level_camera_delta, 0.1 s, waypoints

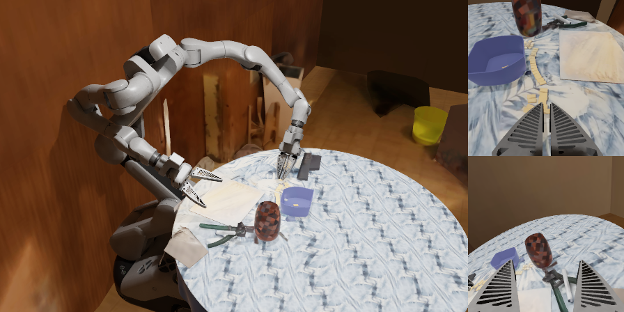R -82 1066 1309, 87 38 -33, -45 29 -85, 119. L 217 1219 1612, -30 75 -59, -90 -1 44, 12. Camera 1255, 0 56 83, 100 0 0

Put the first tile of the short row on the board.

L503494500500500499496
